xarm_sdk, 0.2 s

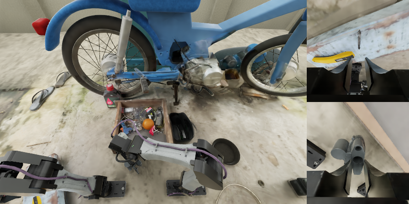R 126 62 105, 29 21 -93, 73 -68 7, 26. L -19 530 152, -3 4 -100, 99 14 -2, 29. Camera -91 -12 820, 64 -4 -76, -2 -100 3
right.set_servo_cartesian([126.2, 62.2, 104.8, 175.8, -20.7, 48.2])
right.set_gripper_position(251)
left.set_servo_cartesian([-19.0, 530.4, 151.6, -178.8, -2.4, 97.9])
left.set_gripper_position(279)

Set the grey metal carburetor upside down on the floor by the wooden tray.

right.set_servo_cartesian([117.5, 38.7, 82.7, 173.0, -13.8, 48.7])
right.set_gripper_position(0)
left.set_gripper_position(274)
